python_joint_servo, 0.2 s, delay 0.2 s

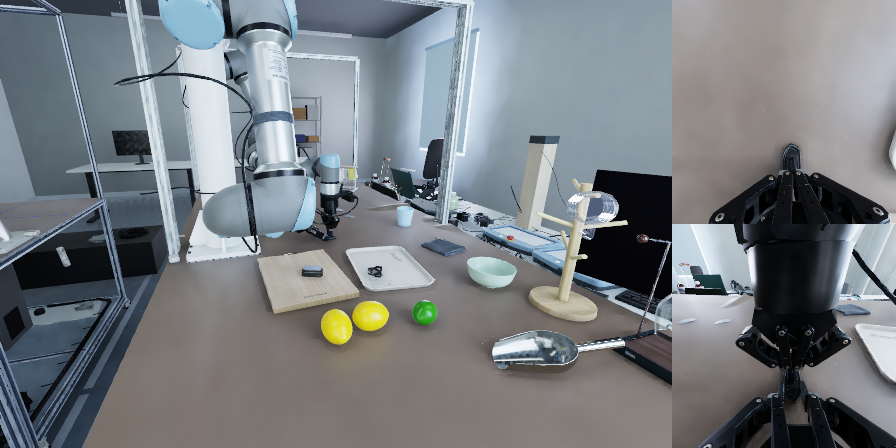R joints 4 -60 83 -53 38 71, 383 -65 16, 81 13 -57, 15 -99 -1, 29. L joints -24 -149 -68 -97 -106 -83, 407 -59 25, 0 0 -100, 17 -98 0, 0. Camera 49 -1247 464, 29 91 -31, 95 -31 0
right.servo_j([0.066, -1.055, 1.456, -0.929, 0.670, 1.239])
right.gripper.move(0.029)
left.servo_j([-0.419, -2.594, -1.190, -1.692, -1.853, -1.455])
left.gripper.move(0.000)

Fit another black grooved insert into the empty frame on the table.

right.gripper.move(0.000)
left.servo_j([-0.433, -2.591, -1.247, -1.636, -1.863, -1.445])
left.gripper.move(0.034)
